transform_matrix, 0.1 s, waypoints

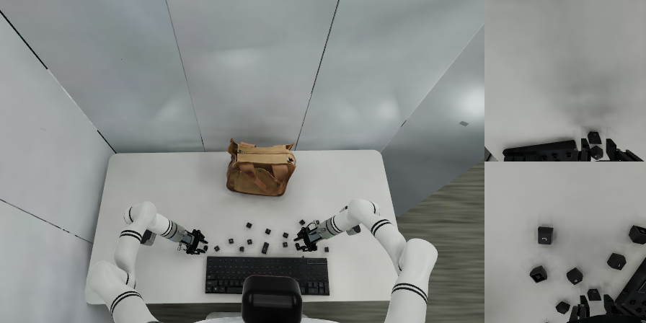R 318 -140 30, -13 48 -87, -96 -27 0, 27. L 302 218 33, -12 -49 -86, 97 -23 0, 27. Camera 67 53 1246, 43 2 -90, 2 -100 -1
right matrix: 0.236 -0.963 -0.133 0.318 -0.834 -0.271 0.481 -0.140 -0.499 -0.003 -0.866 0.030; gripper: 0.027
left matrix: 0.195 0.974 -0.117 0.302 0.841 -0.227 -0.491 0.218 -0.505 -0.003 -0.863 0.033; gripper: 0.027

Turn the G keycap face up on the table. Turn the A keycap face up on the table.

right matrix: 0.240 -0.962 -0.129 0.316 -0.833 -0.273 0.481 -0.138 -0.498 -0.008 -0.867 0.019; gripper: 0.026
left matrix: 0.191 0.975 -0.113 0.301 0.841 -0.221 -0.493 0.215 -0.506 -0.001 -0.863 0.027; gripper: 0.029
